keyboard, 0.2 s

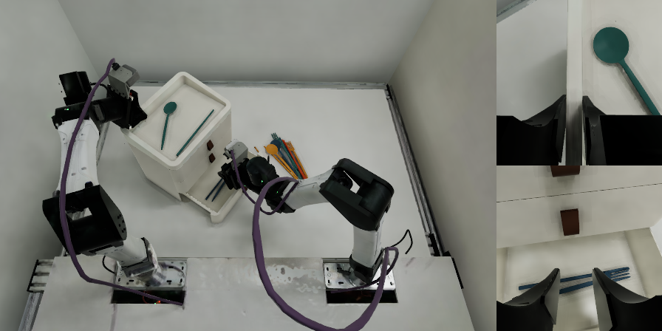R -57 865 486, -71 30 63, 67 0 75, 33. L -294 697 575, 49 51 71, 83 -2 -56, 16. Camera 964, 2 87 50, 100 -2 0

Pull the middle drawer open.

R> r1 L> x16
